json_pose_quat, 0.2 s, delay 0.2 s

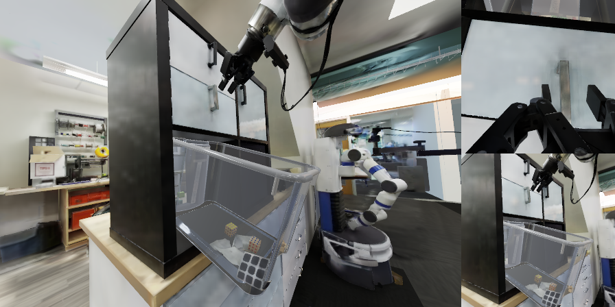R 721 26 487, 79 -9 -61, 3 99 -11, 45. Camera 442 428 243, 57 -82 4, -82 -57 -6
{"arm": {"position": [0.721, 0.026, 0.487], "rotation": [0.439, -0.011, 0.897, -0.053], "gripper": 0.045}}

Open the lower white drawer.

{"arm": {"position": [0.733, 0.028, 0.490], "rotation": [0.436, -0.012, 0.898, -0.051]}}
